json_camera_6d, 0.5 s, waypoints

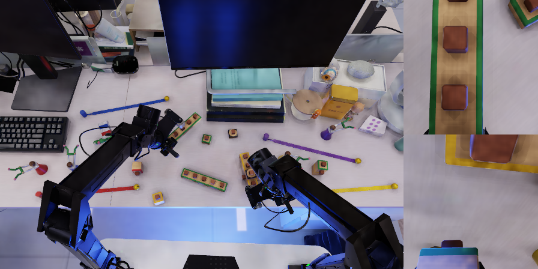R 253 173 895, 35 30 89, -33 -85 41, 31. L -111 22 949, 33 7 94, 74 61 -30, 31. Camera 945, -3 -43 -90
{"right": {"position": [0.253, 0.173, 0.895], "rotation": [-0.878, 0.436, 0.196, -0.330, -0.850, 0.411], "gripper": 0.031}, "left": {"position": [-0.111, 0.022, 0.949], "rotation": [0.594, -0.790, -0.148, 0.735, 0.609, -0.298], "gripper": 0.031}}

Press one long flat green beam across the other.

{"right": {"position": [0.253, 0.173, 0.895], "rotation": [-0.878, 0.436, 0.196, -0.330, -0.849, 0.412], "gripper": 0.019}, "left": {"position": [-0.067, 0.046, 0.927], "rotation": [0.881, -0.276, -0.384, 0.085, 0.891, -0.446], "gripper": 0.018}}
